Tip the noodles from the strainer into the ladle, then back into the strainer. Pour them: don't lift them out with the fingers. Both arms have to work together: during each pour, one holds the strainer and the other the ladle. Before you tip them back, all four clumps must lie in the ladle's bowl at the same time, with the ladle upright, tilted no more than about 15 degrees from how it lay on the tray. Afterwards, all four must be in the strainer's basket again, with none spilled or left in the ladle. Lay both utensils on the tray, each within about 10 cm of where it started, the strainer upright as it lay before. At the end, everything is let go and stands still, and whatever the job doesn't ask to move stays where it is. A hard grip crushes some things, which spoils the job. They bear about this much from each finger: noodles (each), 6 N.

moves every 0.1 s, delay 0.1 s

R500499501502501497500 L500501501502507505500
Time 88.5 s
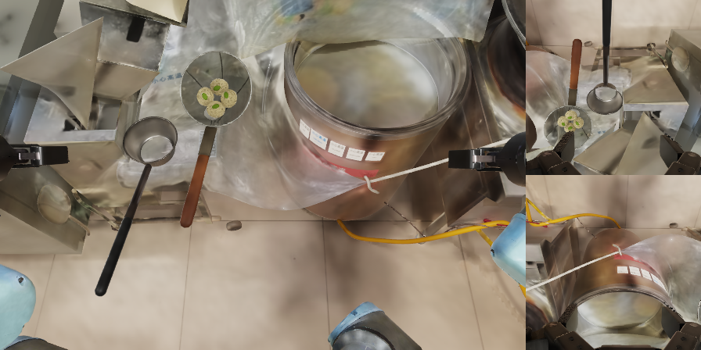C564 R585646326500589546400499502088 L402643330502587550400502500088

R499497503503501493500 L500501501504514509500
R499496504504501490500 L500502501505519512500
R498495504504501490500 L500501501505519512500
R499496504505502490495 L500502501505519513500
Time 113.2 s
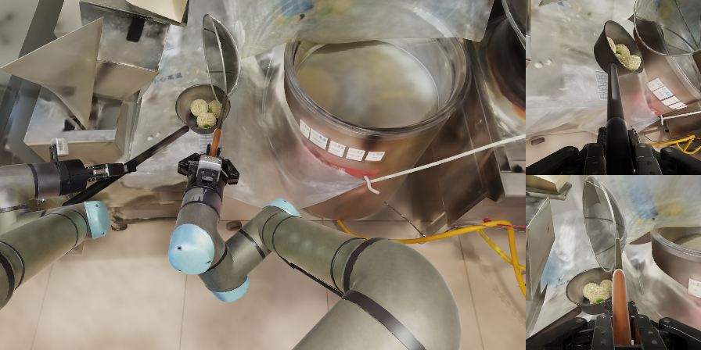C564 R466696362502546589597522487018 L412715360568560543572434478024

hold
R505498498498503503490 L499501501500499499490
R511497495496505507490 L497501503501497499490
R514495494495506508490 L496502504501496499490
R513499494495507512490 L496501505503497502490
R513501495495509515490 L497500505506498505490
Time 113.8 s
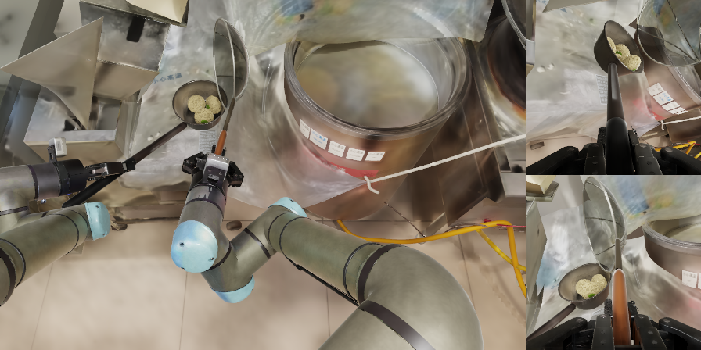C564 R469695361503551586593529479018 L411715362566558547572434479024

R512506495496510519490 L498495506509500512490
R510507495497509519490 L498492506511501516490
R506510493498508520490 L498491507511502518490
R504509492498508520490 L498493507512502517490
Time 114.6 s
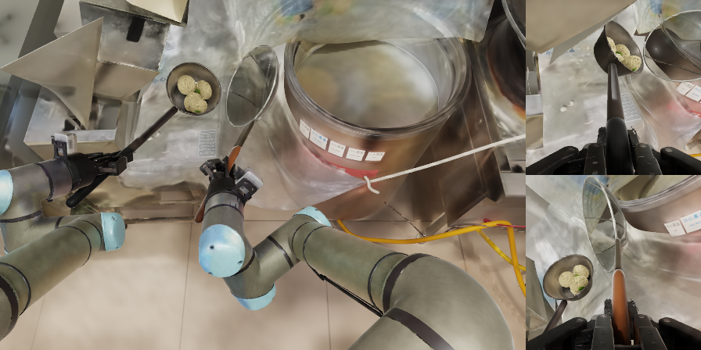C564 R473702355493556583562567460018 L410710367544564563589476462024

R499513493501502519490 L500494507512503516490
R499515494501500518490 L500493508512504515490
R499512496501500513490 L500495506509503511490
R498512497501499513490 L501495506509503511490
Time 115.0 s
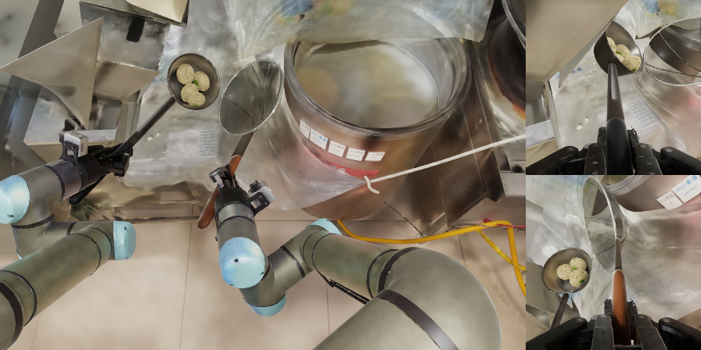C564 R473706353483552583547579460018 L410707370536562569590496457024

R497513497501499513490 L502496506509502511490
R498513496501499513490 L502496506508503511490
R497512496501499513490 L502497507510504511490
R496512496501499515490 L503498508511505513490
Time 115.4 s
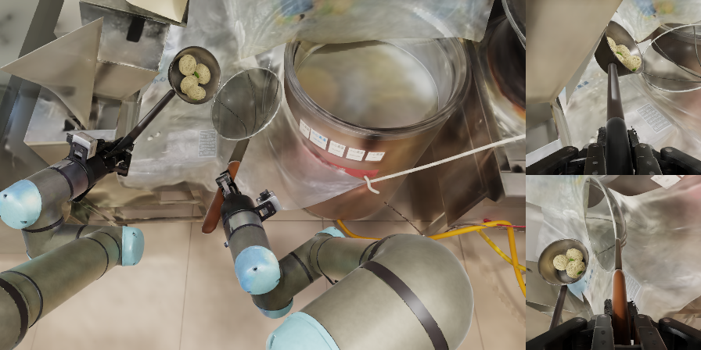C564 R472711352473547584533587462018 L411705372530558576587515453024

R497510498501499511490 L503499506509503510490
R497509498501498511490 L502500505509504510490
R496508498501498512490 L503500506510505510490
R494511496501498514490 L505502509514508514490
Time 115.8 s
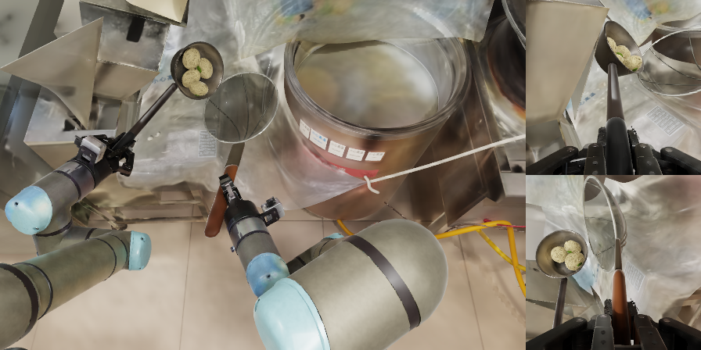C564 R470714351464541584519591464018 L412704375528551581581534451024

R493508495501498512490 L505503509514508514490
R494506496501498508490 L503506507514508513490
R495504497501498507490 L503506506513507511490
R497503498501499504490 L500507506511505509490
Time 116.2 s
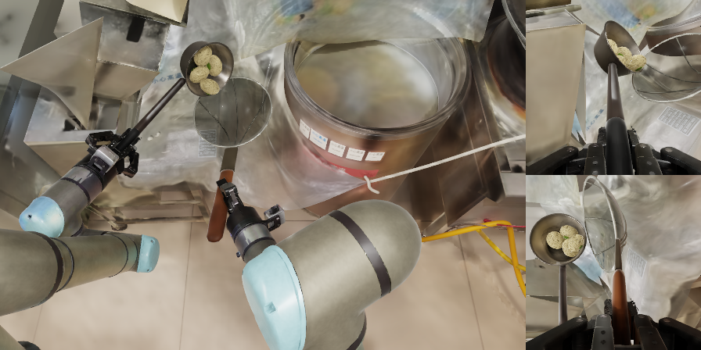C564 R468717350458535583509593465018 L414704377528542586570553451024

R499502499501500504490 L499506505510505508490
R500502499 L497506504509504507490
L498506503510504506490
L497506504509503506490
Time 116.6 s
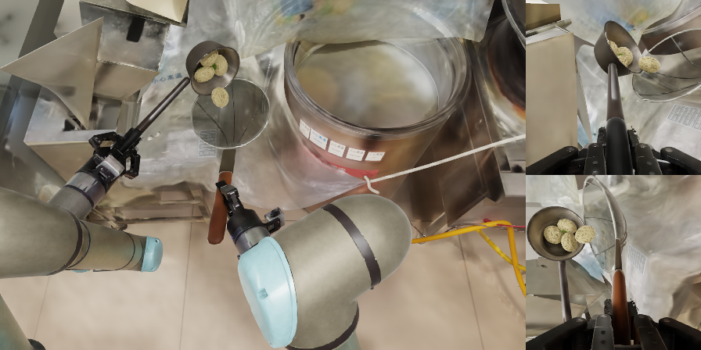C564 R468718349456533584506594466018 L414706379531532590560567456024

R500500500501499501490 L498507503509503506490
L497506503508503506490
R500501500 L498507502508503506490
R500501499500500501490 L497506503508503505490
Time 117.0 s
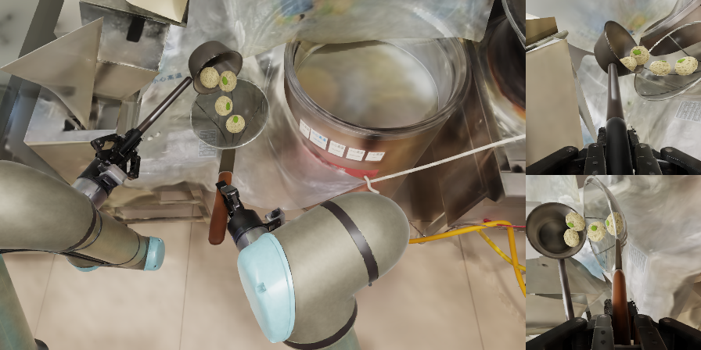C564 R468718349455532583505594467018 L413708380532524591553576461024

L498507503508503505490
R500501499 L497506503508503505490
L497506502508503506490
R501502500501500501490 L496505502508503505490
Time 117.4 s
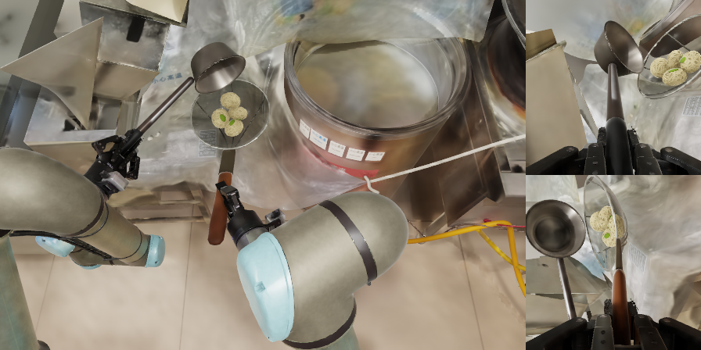C564 R467718349455532583504594467018 L413709381535516592546583468024

L496505503508502505490
R501502500 L497502503508502504490
R500501500500500502490 L497501503507502504490
L497499502506502503490
